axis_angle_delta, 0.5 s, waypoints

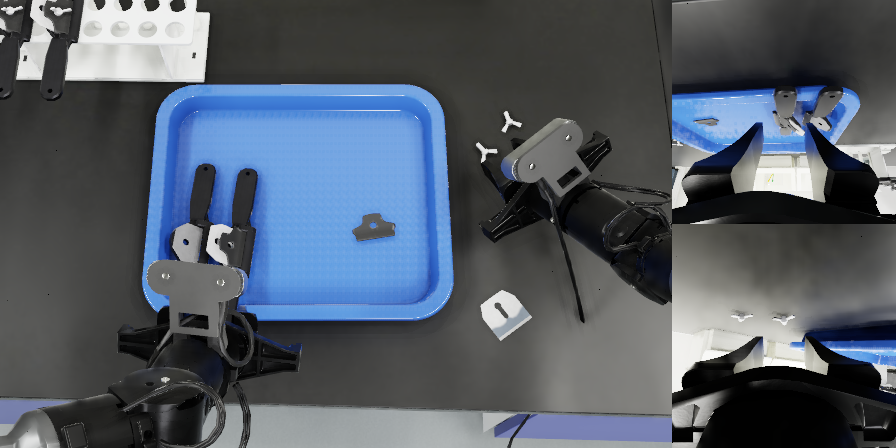R 378 -189 41, 70 45 -55, -60 79 -13, 37. L 186 117 83, 62 -6 -79, 9 100 -1, 38. Camera -3 0 846, 35 0 -94, 1 -100 0

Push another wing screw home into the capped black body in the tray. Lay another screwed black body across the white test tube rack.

right position: 0.4 0.7 -0.5; rotation: 0.87 0.07 0.48 6.2; gripper: 3.6
left position: 0.0 0.0 0.0; rotation: 0.31 -0.23 0.92 0.1; gripper: 3.9
